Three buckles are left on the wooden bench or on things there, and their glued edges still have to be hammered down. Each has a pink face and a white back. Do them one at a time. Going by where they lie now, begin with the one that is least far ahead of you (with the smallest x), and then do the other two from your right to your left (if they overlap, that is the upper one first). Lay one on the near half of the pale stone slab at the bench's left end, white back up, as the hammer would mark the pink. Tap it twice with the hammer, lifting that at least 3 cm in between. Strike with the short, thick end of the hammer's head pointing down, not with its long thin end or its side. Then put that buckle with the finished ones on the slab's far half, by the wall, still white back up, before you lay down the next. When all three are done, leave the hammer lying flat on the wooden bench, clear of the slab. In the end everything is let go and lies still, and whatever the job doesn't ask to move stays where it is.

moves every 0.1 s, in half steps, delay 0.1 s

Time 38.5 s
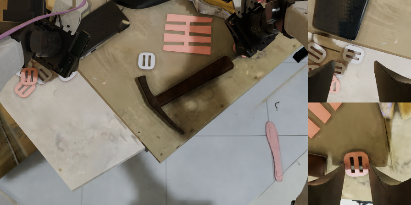C571 R548718363465589530575507566037 L451705351532583546581501442062

R401370449507556588490 L646446460540536418500
R390366426496554602490 L637438432534544422500
R387378410480544607490 L621432397530556430500
R389388404470532608490 L609430374529564436500
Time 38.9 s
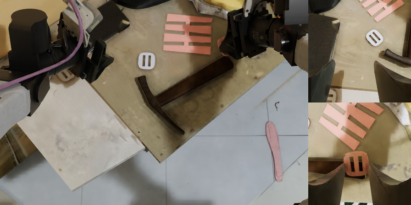C571 R533702356441563550580540545037 L475693348571537560566494425062

R383408412460518606490 L590440351525568447500
R377424421452508605490 L573450340522568457500
R379436412439494599490 L551472361508556471500
R386450402427484594490 L534486390501544484500
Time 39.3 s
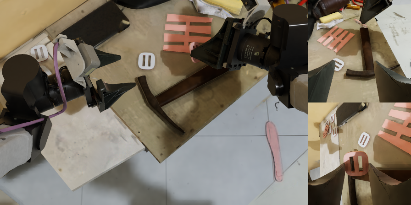C571 R517692347420533550555574538037 L486682330591506541541501409062

R408466389418474581490 L519498437494528492500
R427470382416468569490 L510502467494516496500
R452468398427470552490 L505506486494508498500
R470470420438474537490 L504506492496506498500
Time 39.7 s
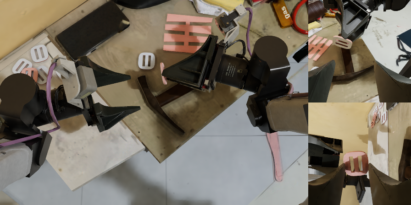C571 R501686329404506529511598516037 L489680320596501528528500404062

R485478453455486522490 L504506496
R493482476473494512490 L502508498494504500500
R498484492486498507490 L502510500494502500500
R498484498494500504490 L502506500
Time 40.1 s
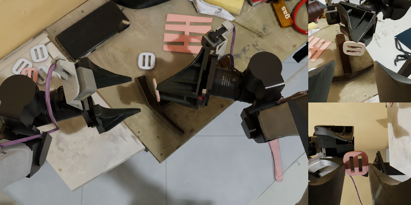C571 R499685324402502522502600498037 L489681319597500526526499404062

R498486498 L500504502
R498484500
R498486500
R500486500
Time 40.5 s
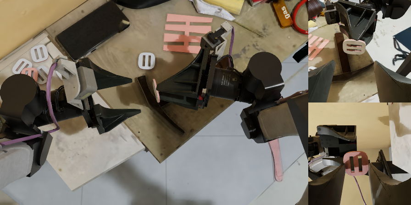C571 R499685323402502521501600495037 L489681319597501526526498403062

R500488502
R500488500
R500490500
R500492502
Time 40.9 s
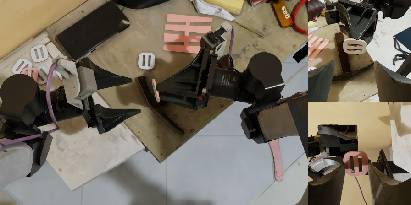C571 R499684323402502521501600496037 L489681319597501526526498403062

hold
hold
hold
L514500505
L529500510
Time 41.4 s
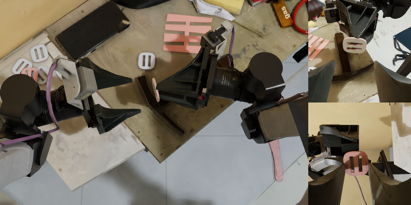C571 R499684323402501522501600497037 L490681319597501525525498403062

L547500517500498502500
L556492531502494500500
L546484536506490500500
L530484534506488500500
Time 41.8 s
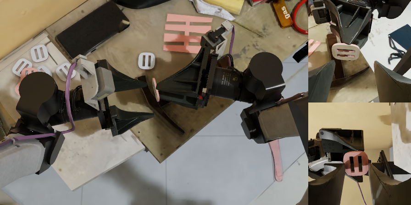C571 R499684323402501522501600497037 L497684318598503522522495403062

L516482529506490500500
L507484526506492500500
L507484522506494498500
R500500496 L507484520506496498500
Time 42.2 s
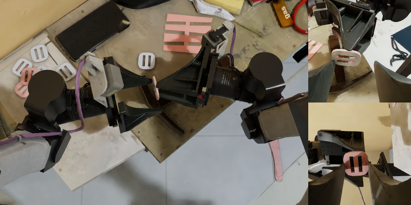C571 R499684324403501524501600497037 L499684319597503525525495403062

R500500494 L507484520506496500500
R500500494 L505484518506496500500
R500500492 L505484516506496498500
R497500490 L503484514506496498500
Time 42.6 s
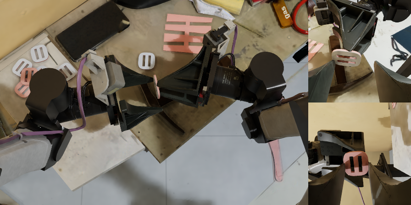C571 R499684325403501525501600497037 L499683320597503525525495403062

R497502490 L503486512506496498500
R495502490 L503488510
R495504490 L502490506
L498506496
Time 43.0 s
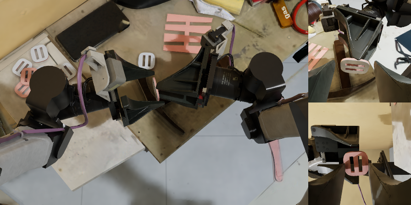C571 R498683323402501521500600497037 L500680323596501527527498404062

R505504512500506500490 L497512490
R505504512500508500490 L497512488
R505504512500508500490 L497512490
R503504512498506500490 L497512490
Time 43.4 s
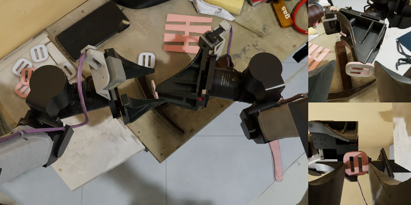C571 R498683322402501519500600498037 L500680323596500528528499404062

R503504510 L497512490
R502504506 L496512492
R500504504 L498510492
R500506502 L498506494
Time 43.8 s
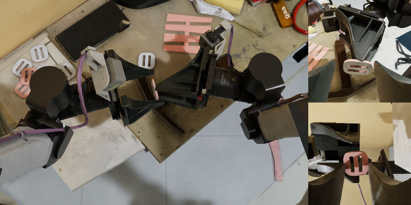C571 R498683323402500521500600498037 L500681323596501528528498404062

R500506502 L500504496
R500506500
hold
hold
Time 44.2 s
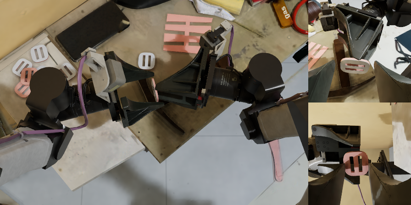C571 R498683323402501521500600498037 L500682322596501527527497404062

hold
L500500500500500500470
L500500500500500500470
L500498500500500500483
